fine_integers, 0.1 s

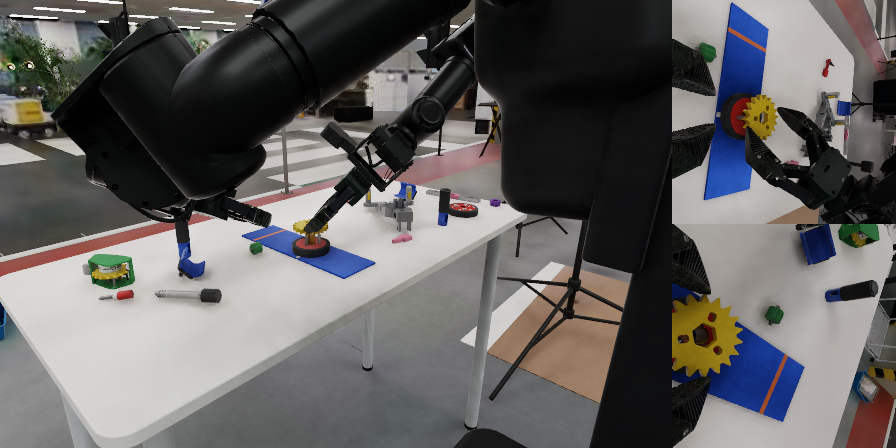R 459 16 61, 60 35 -72, 52 -86 2, 78. L 448 151 114, 12 -85 -52, -99 -15 2, 29. Camera -232 644 403, 65 -68 -34, -72 -70 0
45853,1622,6096,-26443,-7463,-10810,7790,44810,15082,11359,17402,-14724,9604,2886

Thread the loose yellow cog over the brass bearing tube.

45854,1567,5706,-26435,-7459,-10803,3621,44804,15062,11354,17408,-14720,9599,2994
